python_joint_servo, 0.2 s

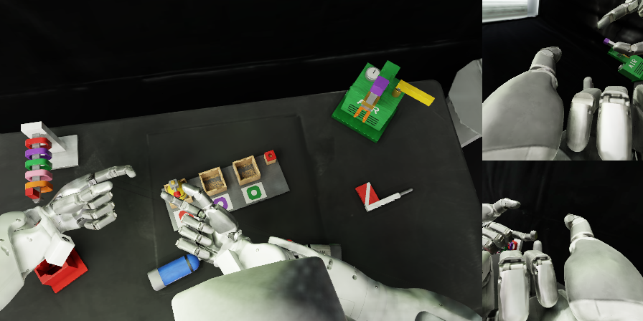R joints 27 -23 33 114 18 -29 7, 389 105 255, 55 59 59, -10 -66 75, 55, tips -59 -62 202, -55 -128 201, -27 -76 100, -7 -79 93, 14 -82 85. L joints 109 -60 -52 85 19 48 17, 430 202 256, -12 -87 48, 47 -47 -75, 57, tips -52 63 198, -51 130 199, -26 77 98, -6 78 94, 16 80 88. Camera 170 25 1028, 32 -6 -94, -18 -98 0
right.servo_j([0.473, -0.400, 0.578, 1.983, 0.316, -0.505, 0.117])
right.gripper.move(0.055)
right.move_thumb(-0.059, -0.062, 0.202)
right.move_index(-0.055, -0.128, 0.201)
right.move_middle(-0.027, -0.076, 0.100)
right.move_ring(-0.007, -0.079, 0.093)
right.move_little(0.014, -0.082, 0.085)
left.servo_j([1.899, -1.053, -0.913, 1.476, 0.335, 0.845, 0.304])
left.gripper.move(0.057)
left.move_thumb(-0.052, 0.063, 0.198)
left.move_index(-0.051, 0.130, 0.199)
left.move_middle(-0.026, 0.077, 0.098)
left.move_ring(-0.006, 0.078, 0.094)
left.move_little(0.016, 0.080, 0.088)

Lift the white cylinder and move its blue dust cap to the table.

right.gripper.move(0.058)
left.gripper.move(0.059)
